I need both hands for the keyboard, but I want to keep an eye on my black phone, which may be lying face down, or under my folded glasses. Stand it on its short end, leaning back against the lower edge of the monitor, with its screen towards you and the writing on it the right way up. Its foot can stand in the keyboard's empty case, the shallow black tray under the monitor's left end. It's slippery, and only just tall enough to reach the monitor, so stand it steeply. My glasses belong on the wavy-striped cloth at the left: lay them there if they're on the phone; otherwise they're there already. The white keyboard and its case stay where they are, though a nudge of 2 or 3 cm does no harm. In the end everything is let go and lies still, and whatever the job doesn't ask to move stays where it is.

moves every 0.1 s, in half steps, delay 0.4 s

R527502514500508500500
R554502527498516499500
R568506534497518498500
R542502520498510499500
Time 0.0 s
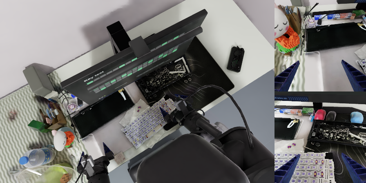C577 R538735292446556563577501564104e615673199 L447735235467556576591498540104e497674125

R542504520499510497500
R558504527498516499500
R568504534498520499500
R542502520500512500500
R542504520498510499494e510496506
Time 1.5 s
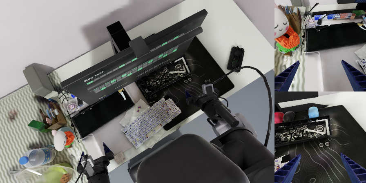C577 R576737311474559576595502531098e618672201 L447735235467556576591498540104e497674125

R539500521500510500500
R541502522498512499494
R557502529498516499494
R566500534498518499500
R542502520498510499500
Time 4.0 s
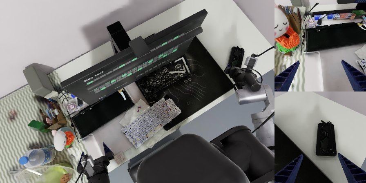C577 R637740341521564574596500473088e623680226 L447735235467556576591498540104e497674125

R512498507500504500500
R512498507
R512498507500504500500
R507498504
R502498504
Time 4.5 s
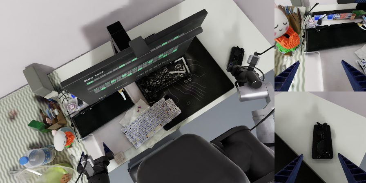C577 R640740343523564573595500469088e623680229 L447735235467556576591498540104e497674125

hold
hold
hold
R507522516501500498494
R511542528501500498494
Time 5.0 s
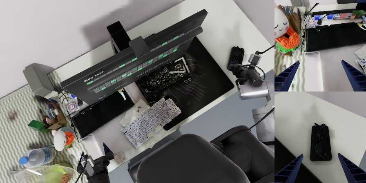C577 R642740344525565572595500467088e623681230 L447735235467556576591498540104e497674125

R507540520499500502493
R506532517499502502488
R504530516500502500489
R502526515500500500495
R503522511
R502518508
R500516507
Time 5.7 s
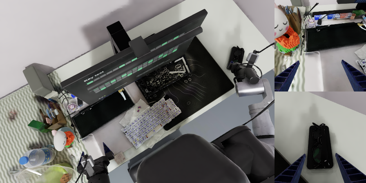C577 R644748349526564572594500466073e621683236 L447735235467556576591498540104e497674125

R500510504
R500508504
R500508507
R499510506
R499510506
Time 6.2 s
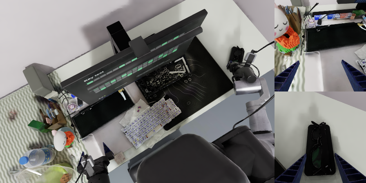C577 R645752352526564572594500466070e620684240 L447735235467556576591498540104e497674125

R500508504
R499504502500500500494
R497502501500500500494
R498502499500500500488
R498502499500500500488
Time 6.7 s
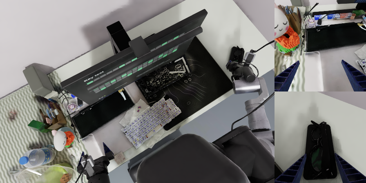C577 R646754353526564572594500466070e619685242 L447735235467556576591498540104e497674125

R498502499500500500488
R498502499499500502488
R498502499499500502488
R498502499500500500488
R498502499500500500494
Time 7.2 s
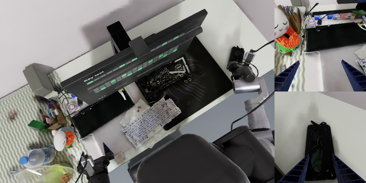C577 R646754353526564572594500466054e619685242 L447735235467556576591498540104e497674125

R498502499500500500494
R498502499500500500494
R498502499500500500504
hold
hold
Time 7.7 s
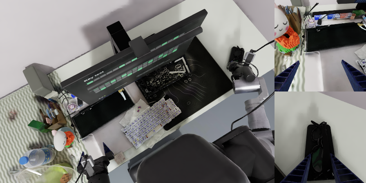C577 R646754353526564572594500466048e619685242 L447735235467556576591498540104e497674125

R492472498499494502500
R489442496499488502500
R492434498501488498500
R477446484501480498500
R460450474501468498500
R475470480499478497500
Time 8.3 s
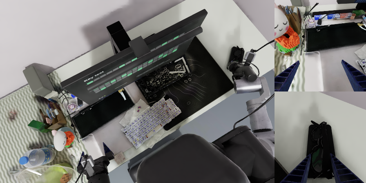C577 R644751353523565572595501469048e621683241 L447735235467556576591498540104e497674125

R467490473498480499500 Le487498495
R445494463500472500500 Le485498494
R458498466500476500500
R455498466498476499500
R445496460498472499500
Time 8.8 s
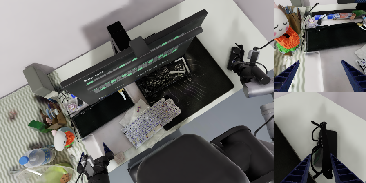C577 R638739349510564576599500487048e630672234 L447735235467556576591498541104e497674125

R453498465500476500500
R456498465500476500500 L515498506500512500500
R446496458498472499500 L530496513499524502500
R457500463498476499500 L525496513499520502500
R454500464498476499500 L524494514500520500500
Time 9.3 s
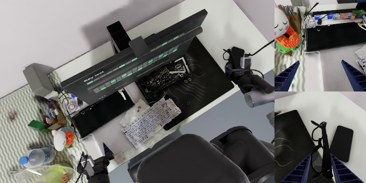C577 R625738340492564577599500511048e636661228 L447735235467556576591498540104e494674124

R447500457498472499500 L530494516497526501500e427492489
R452500463497476501500 L525496513499522502500
R456502460497476501500 L528496512500520500495
R445498456500472500500 L532498512497524501495
R456502460498478499500 L525496513499522502500
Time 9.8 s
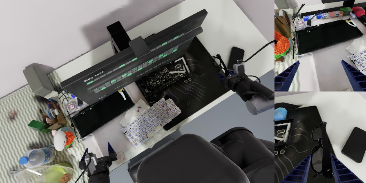C577 R612736332474564573594499534048e641648230 L453734238481557580597499523104e483672122

R454502464497476501500 L525494513499522502500
R446500458498470499500 L531496514497524501500
R456502460498476499500 L526496511499520502500
R455502462497478501500 L526496511499522502495
R447500457498472499500 L531496514497526501495
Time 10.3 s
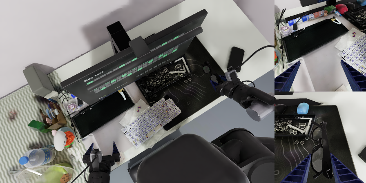C577 R600735323459564565584500554048e643635238 L460733241498557582600500503099e467670122

R454500464500478500500 L523498512499520502500
R454502464499478502500 L524498510499520502500
R444500457499472502500 L531498511497526501500
R453500465500476500500 L523498512499522502500
R453502465500476500500 L523498512499520502500
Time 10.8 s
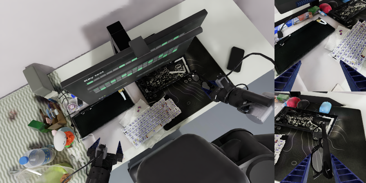C577 R587735313445564553569499572048e642629248 L468732244514559580598501482095e451669127

R445502460499472502500 L531498511497524501500
R453500465499476502500 L524498510499522502500
R453502465498476499500 L523498512499522502495
R446502458498472499500 L530498513499524502495
R453500465499478502500 L522498511499520502500
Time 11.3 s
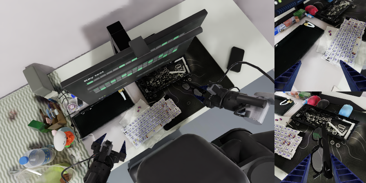C577 R575736304434564539551499586048e640627254 L475731247530560575593501463095e438667135

R453502465499478502500 L523498509497520501500
R446504458500472500500 L528498512498526503500
R455502466500476500500 L523498512499522502500
R455502466500476500500 L522498511499520502495
R446504458500472500500 L528498512499524502495
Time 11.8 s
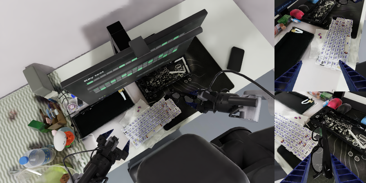C577 R562736295427564523530500595048e638628262 L482730250544561567583501445091e428665146

R452502467499476502500 L523498512499520502500
R455502466499476502500 L522498513499520502500
R449504461500472500500 L530498513497526501500
R455502466500478500500 L522498513499520502500
R453500465500476500500 L521498512499520502500
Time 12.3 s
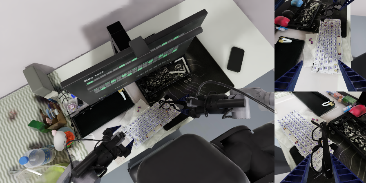C577 R549737285424564505507500600048e634631270 L489729253556562555570501428087e421665159

R452502463500474500500 L527498509497522501500
R454500468501476503500 L522498513499518502500
R475502480499488502500 L513500505499512502500
R482502487500490500500 L510500503499510502495
R480504483501488498500 L512498503500510500495
